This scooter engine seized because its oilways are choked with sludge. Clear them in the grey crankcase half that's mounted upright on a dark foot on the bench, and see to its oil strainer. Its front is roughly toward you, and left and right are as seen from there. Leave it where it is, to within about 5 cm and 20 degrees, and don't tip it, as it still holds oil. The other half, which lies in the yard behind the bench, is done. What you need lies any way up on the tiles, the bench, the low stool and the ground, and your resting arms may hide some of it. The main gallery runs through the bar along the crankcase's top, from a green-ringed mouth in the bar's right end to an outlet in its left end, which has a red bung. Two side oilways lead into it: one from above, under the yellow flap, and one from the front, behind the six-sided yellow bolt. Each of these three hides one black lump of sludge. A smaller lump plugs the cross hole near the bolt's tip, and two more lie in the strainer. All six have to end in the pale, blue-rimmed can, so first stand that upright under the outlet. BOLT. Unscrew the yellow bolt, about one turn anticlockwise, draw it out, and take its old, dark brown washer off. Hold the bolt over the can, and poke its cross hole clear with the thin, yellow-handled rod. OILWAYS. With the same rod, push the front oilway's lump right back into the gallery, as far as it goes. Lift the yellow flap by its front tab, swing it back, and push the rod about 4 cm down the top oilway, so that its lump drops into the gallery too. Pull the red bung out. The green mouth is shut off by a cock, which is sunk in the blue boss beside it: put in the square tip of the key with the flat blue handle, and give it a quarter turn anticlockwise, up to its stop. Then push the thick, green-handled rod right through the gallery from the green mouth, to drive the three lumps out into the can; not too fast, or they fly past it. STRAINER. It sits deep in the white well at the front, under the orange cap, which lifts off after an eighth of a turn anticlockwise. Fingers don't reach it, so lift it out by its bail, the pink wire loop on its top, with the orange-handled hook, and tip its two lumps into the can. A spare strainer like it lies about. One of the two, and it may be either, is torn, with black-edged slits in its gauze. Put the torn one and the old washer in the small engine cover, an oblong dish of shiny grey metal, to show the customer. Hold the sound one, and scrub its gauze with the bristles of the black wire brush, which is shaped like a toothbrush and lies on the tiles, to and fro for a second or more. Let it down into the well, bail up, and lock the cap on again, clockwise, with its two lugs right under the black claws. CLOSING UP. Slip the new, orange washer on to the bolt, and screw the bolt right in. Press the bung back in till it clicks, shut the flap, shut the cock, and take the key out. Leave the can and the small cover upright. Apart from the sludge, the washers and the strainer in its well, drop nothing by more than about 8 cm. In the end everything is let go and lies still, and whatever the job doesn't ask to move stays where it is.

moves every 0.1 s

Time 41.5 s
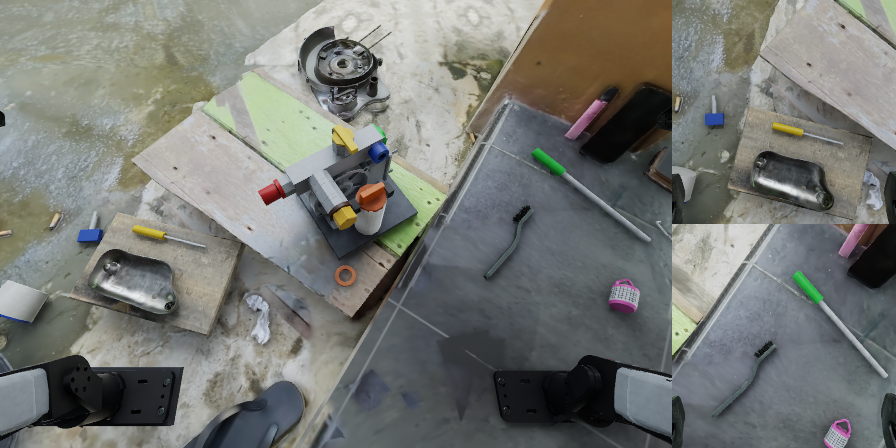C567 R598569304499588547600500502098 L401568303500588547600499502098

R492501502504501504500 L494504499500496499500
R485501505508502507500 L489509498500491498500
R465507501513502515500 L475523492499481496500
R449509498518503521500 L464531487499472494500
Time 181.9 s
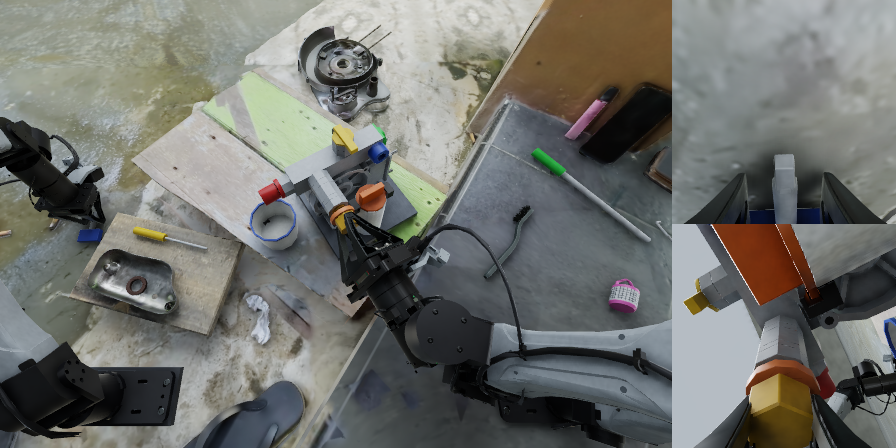C567 R504605291449501586463590477028 L357676321501599483600499505037

L500502498
L500502498
L501502498
L500502498
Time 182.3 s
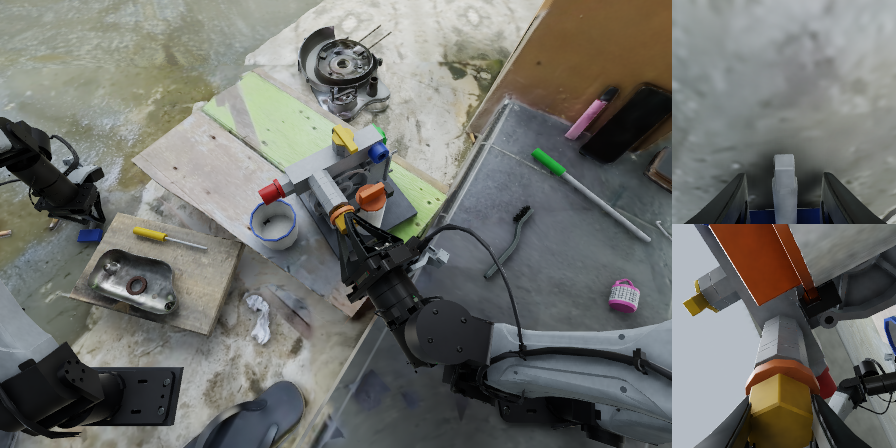C567 R504605291449502586463590476028 L357676321501599483600499505037

R500501500500500498528 L500502498500500500464
R500501500500500498528 L500502498500500500464
R500501500501500498524 L502501498500500499485
R501502500 L502501499500499499491
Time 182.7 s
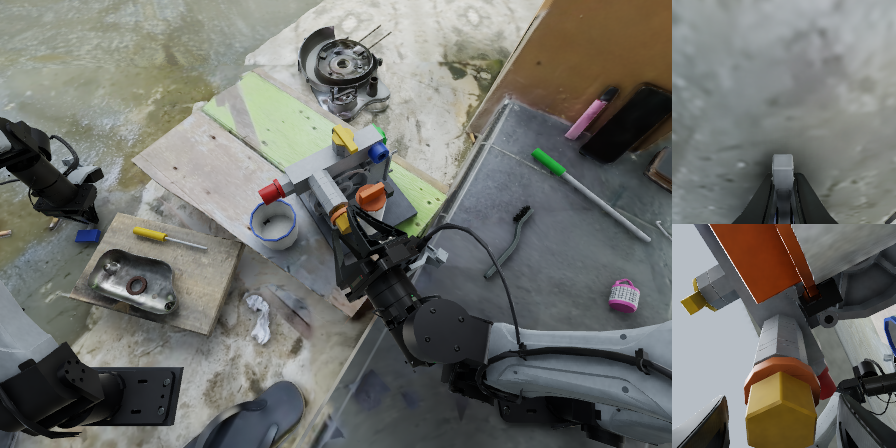C567 R503605291449502586463590476055 L356676320500599483600500504010

R502501500 L502501499500499499491
R502502500 L502501499500499499491
R502501500511500480500 L502501499
R501501499522499461500 L502501499
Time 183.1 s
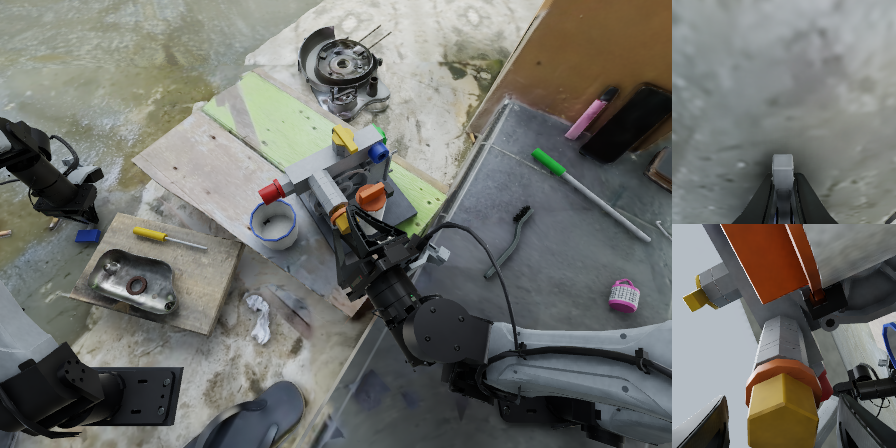C567 R503605291449502586467592479055 L356676320500599483600500504010

R501502499531499445500 L502501499
R501501499536499437500 L502501499
R501501499538499432500 L502501499
R502501499539499430500 L502501499
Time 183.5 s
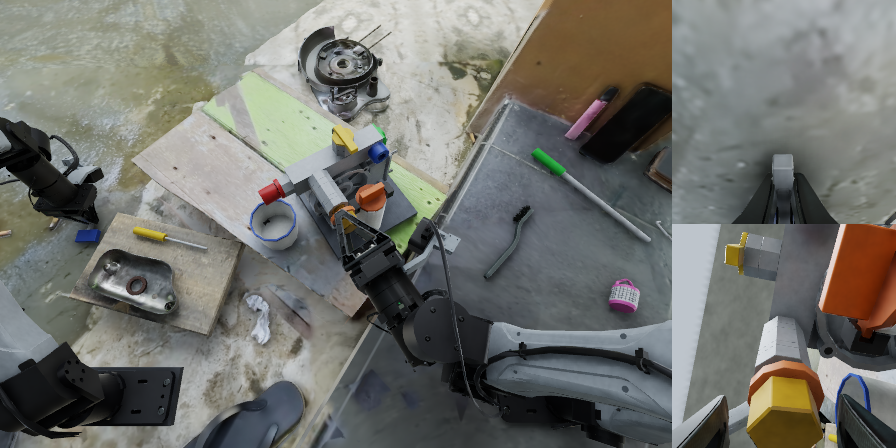C567 R503605291449502586520597510055 L356676320500599483600500504010

R502501499540499429500 L502501499
R501502499540499429500 L502501499
R501503499540499429500 L502501499
R501503499540499429500 L502501499
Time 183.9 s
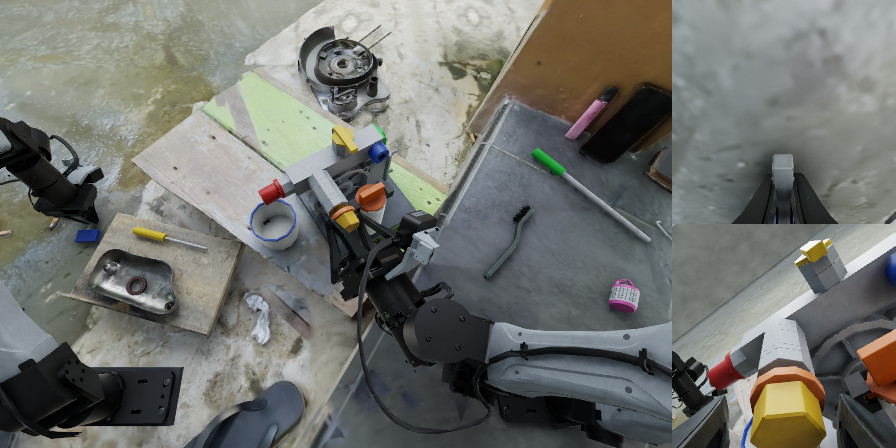C567 R503604291449502586577545544055 L356676320500599483600500504010

R501503500540499428500 L502501499
R501503499540499429500 L502501499
R502503500540499429500 L502501499
R501503499540499429500 L502501499
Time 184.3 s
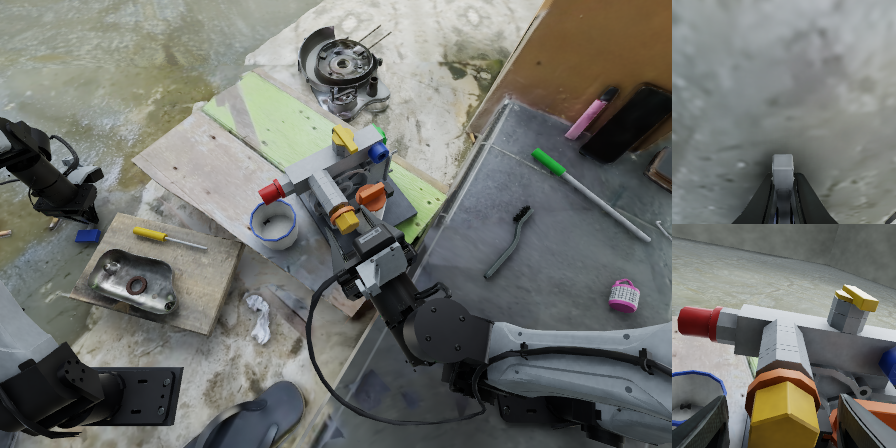C567 R503604291450502586584478550055 L356676320500599483600500504010

R501503499540499429500 L502501499
R501503499540499429500 L502501499
R501503499529499449500 L502501499
R501503499518500469500 L502501499
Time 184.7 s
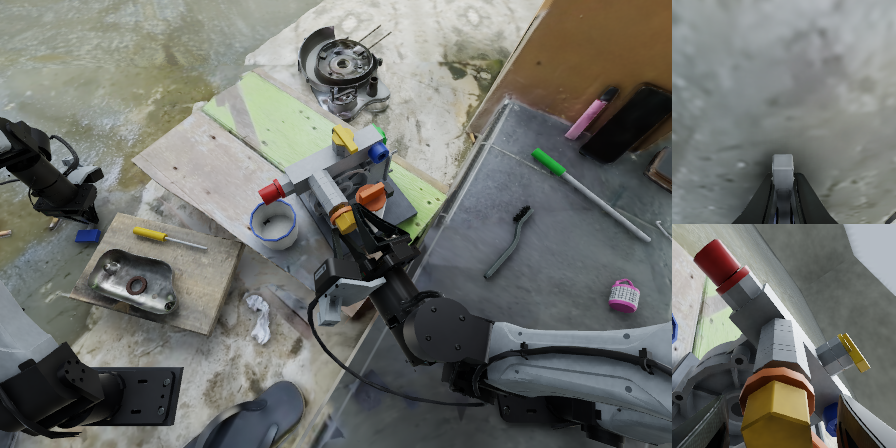C567 R503605291450502586544415528055 L356676320500599483600500504010

R501502499509500485500 L502501499
R501503499504500493500 L502501499
R501503499501500497500 L502501499
R501503499 L502501499
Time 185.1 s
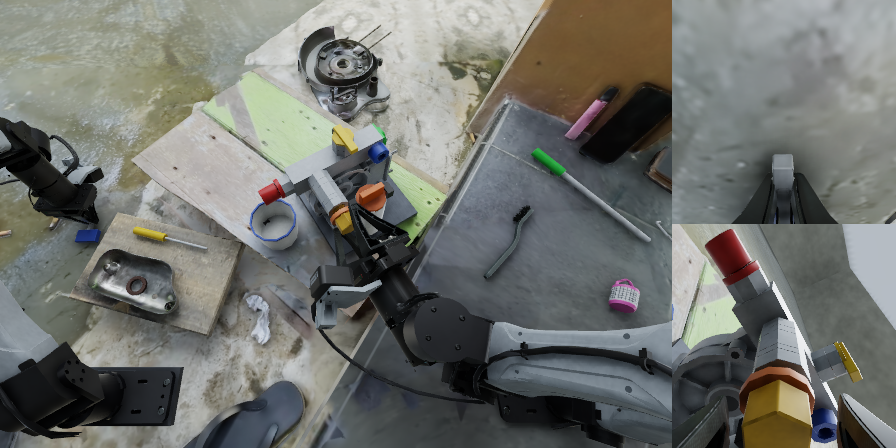C567 R503605291450502586535409523055 L356676320500599483600500504010

R501503499 L502501499
R500502499 L502501499
L502501499
L502501499
L502501499
